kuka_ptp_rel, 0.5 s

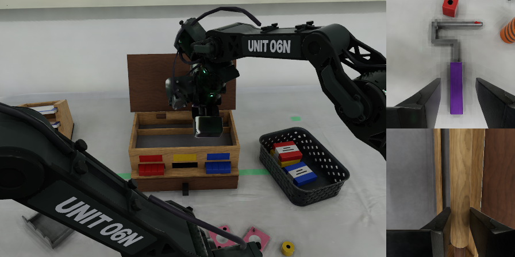R joints 33 143 124 -48 8 -59, 493 -22 125, 41 11 -91, 91 -1 41, 20. L joints -77 111 52 -37 -27 -103, 134 78 48, 42 19 -89, 42 -91 0, 36. Camera -105 30 561, 78 -4 -62, -5 -100 0

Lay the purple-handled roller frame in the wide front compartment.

R: PTP_REL {A1 -0.32, A2 2.85, A3 1.34, A4 1.51, A5 0.06, A6 -0.46}
R: GRIP(7.1)
L: PTP_REL {A1 2.40, A2 3.94, A3 -2.07, A4 7.38, A5 -0.23, A6 2.77}
L: GRIP(35.2)
